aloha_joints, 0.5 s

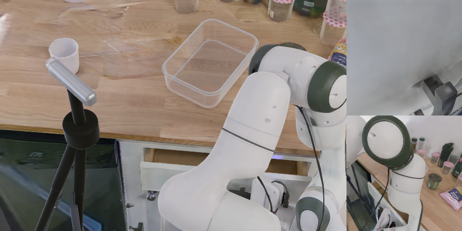R joints -23 47 -27 -145 76 86 -34, 261 -31 -141, 45 87 -22, -46 2 -89, 12. Camera -571 47 1235, 63 5 -78, 7 -100 0
[-0.409, 0.821, -0.465, -2.529, 1.324, 1.509, -0.596, 0.15]

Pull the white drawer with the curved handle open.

[-0.392, 0.824, -0.466, -2.527, 1.329, 1.511, -0.592, 0.00]
